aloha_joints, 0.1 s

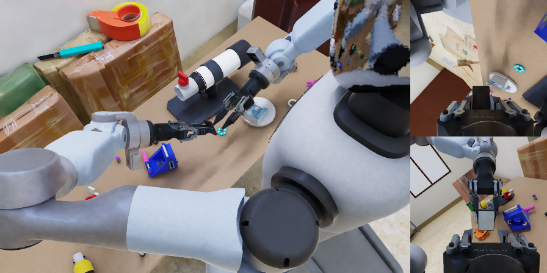R joints -152 -33 70 99 94 18 -49, 319 -50 608, -4 97 -22, 82 -10 -57, 47. L joints 144 51 -74 -90 87 0 -57, 332 -11 615, -38 -84 -39, 81 -10 -57, 34. Camera -15 357 1415, 36 -37 -86, -72 -70 0
[2.521, 0.899, -1.290, -1.564, 1.525, -0.007, -1.002, 0.33, -2.653, -0.568, 1.216, 1.731, 1.642, 0.306, -0.858, 0.46]

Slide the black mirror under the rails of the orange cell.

[2.521, 0.899, -1.290, -1.564, 1.525, -0.007, -1.002, 0.00, -2.653, -0.570, 1.215, 1.727, 1.642, 0.302, -0.857, 0.45]
